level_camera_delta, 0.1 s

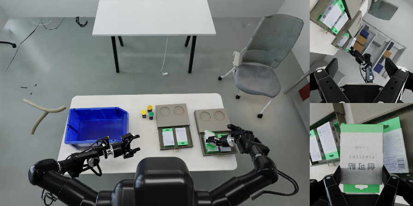R 382 1149 351, -46 87 19, 86 49 -15, 72. L -73 1011 309, 89 26 39, -1 -82 57, 88. Camera 1275, 1 87 49, 100 -1 0

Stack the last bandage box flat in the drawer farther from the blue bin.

R527510504504497491496 L500500500500500500501
